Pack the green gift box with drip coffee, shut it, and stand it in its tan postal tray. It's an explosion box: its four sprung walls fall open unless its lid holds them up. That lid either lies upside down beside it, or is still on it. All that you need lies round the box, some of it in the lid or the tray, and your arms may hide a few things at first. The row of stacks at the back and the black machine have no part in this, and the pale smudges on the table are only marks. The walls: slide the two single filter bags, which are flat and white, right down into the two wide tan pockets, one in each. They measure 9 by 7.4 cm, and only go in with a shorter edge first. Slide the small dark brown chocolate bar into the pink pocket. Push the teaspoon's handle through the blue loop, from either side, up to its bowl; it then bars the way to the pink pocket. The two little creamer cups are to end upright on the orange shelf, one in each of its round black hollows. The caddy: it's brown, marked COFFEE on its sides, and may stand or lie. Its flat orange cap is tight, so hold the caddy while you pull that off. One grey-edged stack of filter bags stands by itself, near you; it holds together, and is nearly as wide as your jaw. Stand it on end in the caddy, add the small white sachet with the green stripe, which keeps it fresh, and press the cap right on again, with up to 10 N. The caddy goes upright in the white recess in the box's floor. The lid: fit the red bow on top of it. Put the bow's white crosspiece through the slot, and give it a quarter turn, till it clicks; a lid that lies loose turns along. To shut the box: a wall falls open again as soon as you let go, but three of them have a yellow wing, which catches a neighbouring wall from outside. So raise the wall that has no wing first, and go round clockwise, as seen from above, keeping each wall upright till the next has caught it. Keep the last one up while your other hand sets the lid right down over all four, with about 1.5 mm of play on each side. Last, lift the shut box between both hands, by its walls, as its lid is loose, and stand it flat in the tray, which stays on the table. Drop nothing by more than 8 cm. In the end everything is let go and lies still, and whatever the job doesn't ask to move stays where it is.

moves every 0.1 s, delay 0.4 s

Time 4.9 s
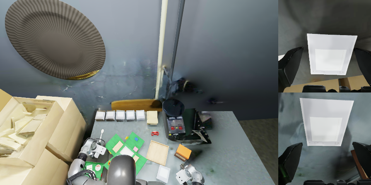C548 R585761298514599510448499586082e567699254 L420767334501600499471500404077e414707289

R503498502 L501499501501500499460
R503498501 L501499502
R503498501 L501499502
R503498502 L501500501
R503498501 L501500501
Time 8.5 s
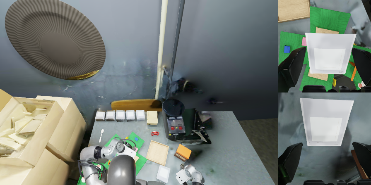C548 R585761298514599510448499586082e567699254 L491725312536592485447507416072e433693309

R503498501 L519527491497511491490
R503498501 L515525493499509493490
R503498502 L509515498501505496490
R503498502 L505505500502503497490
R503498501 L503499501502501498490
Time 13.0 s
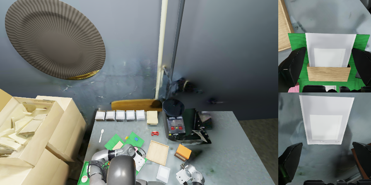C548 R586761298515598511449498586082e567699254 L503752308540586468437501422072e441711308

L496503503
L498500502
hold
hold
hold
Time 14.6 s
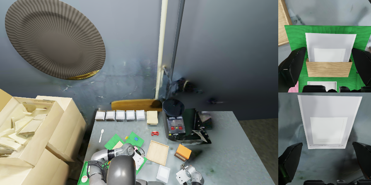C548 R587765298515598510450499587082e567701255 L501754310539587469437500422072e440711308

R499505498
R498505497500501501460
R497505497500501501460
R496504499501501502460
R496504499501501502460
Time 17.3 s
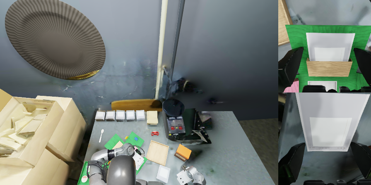C548 R584758293509599508450497586073e567697252 L501754310539587469437501423081e439709308

R426475522513483515490 L458467492501502497500
R428479525512483512490 L453466488502503500500
R430483528512483508490 L446469484503503504492
R430486527511483506490 L443472482503502507492
R432487527511483503490 L441480477503499508485
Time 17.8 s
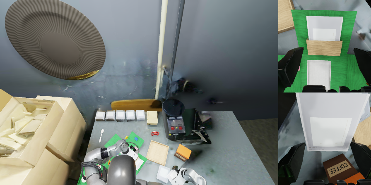C548 R557745296476595520437470571073e566691248 L488742314540588473438504421081e428703304

R434489526510483501490 L440488473502497509489e471467442
R445493522509485500490 L441501469500495508484
R454497517506489500490 L444511466499493506489
R466501512504492500490 L452527462496491502485
R473503509502494499490 L458534463497489498490
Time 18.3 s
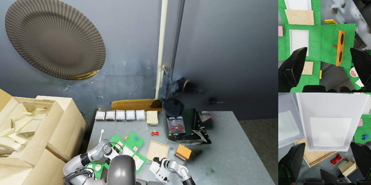C548 R527737312465589530421455540073e568691259 L459731308529594482442502419064e412690286

R471505508501493499490e492536534 L467541468496489495495
R466505510502490497490 L473542470496488494500
R457503517506486493490 L481539473495489494500
R451501523510483490490 L483536475494489495500
R443500527512480488490 L488532480495491496500
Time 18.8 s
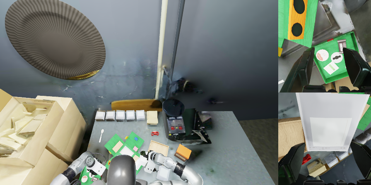C548 R509732321460584535415451519073e566689282 L436741295526595485455499411044e409676264

R442502530514479487490 L491530483495493498500
R439503533516477487490 L494520487496496500500
R439504534518477487490 L495510489496497500500
R439506535519477489490 L495504491497498501500
R440507536519477490490 L497503491496498500500
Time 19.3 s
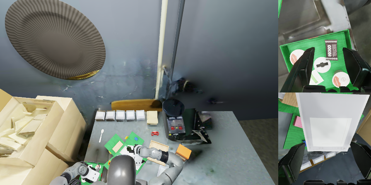C548 R481730333458582538409462481073e546701305 L430757289536592486466499406044e409678265

R447509536518480493490 L498503490496498500500
R453510534518483496490 L498503490496498500500
R463510530516487499490 L498503490496498500500
R468507527515490501490 L498503490496498501500
R477507522512493502490 L498503490496498501500
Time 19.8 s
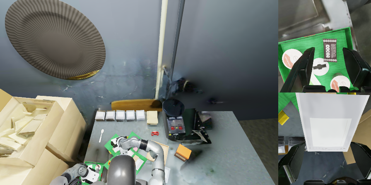C548 R456733346454578542418481446073e523696315 L430758289536593487467499406044e408680266

R482508517509495501490 L497503491496498501500
R489502511507497501490 L497503491497498500500
R494496506505498500490 L497503491497498500500
R496492503504498500490 L498503491496499500500
R496494501503498500490 L497503490496498501500
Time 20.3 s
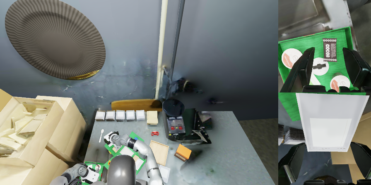C548 R444740356447571547427490433073e508695314 L429758288535593487467499406044e408680266

R496493501503499500490 L498503491496498501500
R496493501 L497502491497498501500
R496494500 L497502491497498501500
R496494500 L497502491497498500500
R496494500 L498502491496498500500
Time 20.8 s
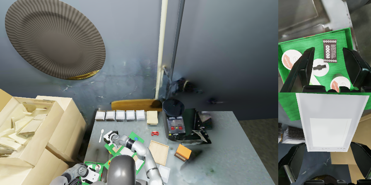C548 R443741357447570548427491432073e506696313 L430758288536593487467499406044e408680266

R496494500 L497503491496498500500
R495494500 L497503491496498501500
R495494500 L498503491496498501500
R496494500 L498503491496498500500
R495493500 L497502491497498500500
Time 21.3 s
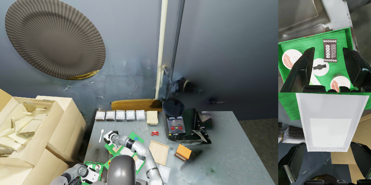C548 R443741357447570548427492432073e506696313 L430758288536592487467499406044e408680266

R495493499 L498502491497499500500
R495494500 L498502491496498501500
R495493499 L497503491496498501500
R495494500 L497503491496498501500
R494494499 L497502491497498500500
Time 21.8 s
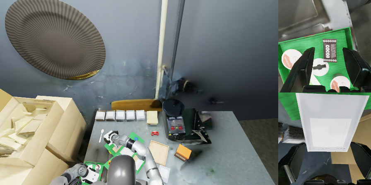C548 R443741357447570548427492432073e506696313 L430758288536592487467499406044e408680266

R495494499 L497502491497498500500
R494493499 L498502491497498500500
R494493498502498500490 L497503491496498501500
R495494500 L497503491496498501500
R495494499 L496503491496498501500
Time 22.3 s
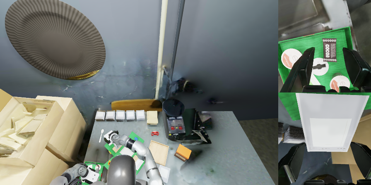C548 R444741358447570549427492432073e506696313 L430758288536592487466499406044e408680266

R495493499 L497503491496498501500
R494493499502498500490 L497503491496498501500
R495494499 L498503491497498501500
R495493500 L498503491497498500500
R494493499502498500490 L497502491497498500500
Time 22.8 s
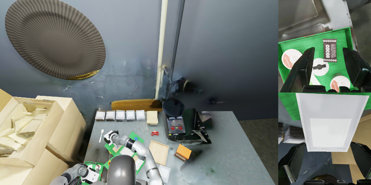C548 R443741357447570548427492432073e506696313 L430758288535593487467499406044e408680266

R494493499502498500490 L497502491496498500500
R494493499502498500490 L497503491496498501500
R494493498502498500490 L497503491496498501500
R494493498502498500490 L497503491496498501500
R493492498502498500490 L497503491496498501500
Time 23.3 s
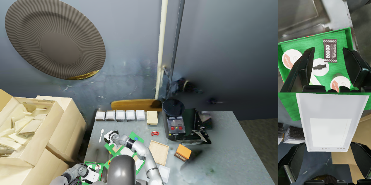C548 R444741358447570548427492432073e506696313 L430758288536592487467500406044e408680266

R494493499502498500490 L498503491497498501500
R494493499502498500490 L498503491497498500500
R493492499503498500490 L498502491497499500500
R494492499503498500490 L497502491496499500500
R494492499503498500490 L497502491496498501500
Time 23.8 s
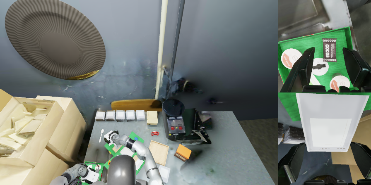C548 R444741358448570548427492432073e506696313 L429758288535593487467499406044e408680266

R494499498502497499490 L497503491496498501500
R495506499501497497490 L497503492497498501500
R495510501501498497490 L497503492497498501500
R496512502502498497490 L497502492497498500500
R498507501502498498490 L497502492496498501500
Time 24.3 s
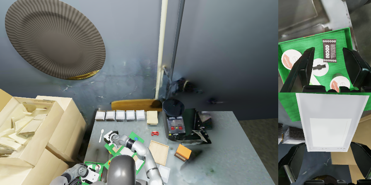C548 R443742357447570548427492432073e505696313 L429758288535593487467499406044e408680266

R502503499502499498490 L498502491496498500500
R503501497 L498503491496498501500
R505503495 L497503492497498500500
R504500499 L497503492497498500500
R505500504 L498502492497498500500
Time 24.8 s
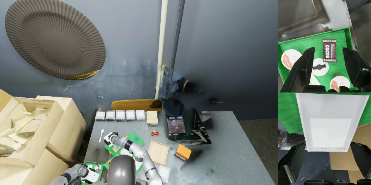C548 R443747357448572546428492431073e503698311 L429758288535593486467499406044e408680266

R502500501502494496490 L498503491497498500500
R500500496504489495490 L498503491496498501500
R499501492506487493490 L498503491496498501500
R498501491507486493490 L497503491496498501500
R500501490505490494490 L498502491497498500500
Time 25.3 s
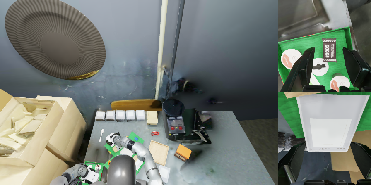C548 R446748357448573545429492430073e507698313 L429758288536592487467499406044e408680266

R503503490503494496490 L498502492497498500500
R504502491502497497490 L498502491497498500500
R501500492502498498490 L497502491496498501500
R500499493 L497502491496498501500
R498498496 L497503491496498501500
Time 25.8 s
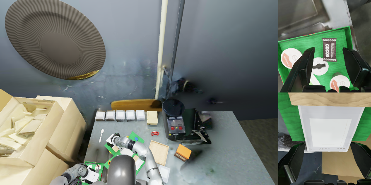C548 R448751353448575541439501421073e508698313 L429758288535593487467499406044e408680266

R498497496 L498502492497498500500
R499497496500499500490 L498502492497498500500
R499498494 L498502492497498500500
R499498495 L498502492497498500500
R497497496 L498503491497498500500
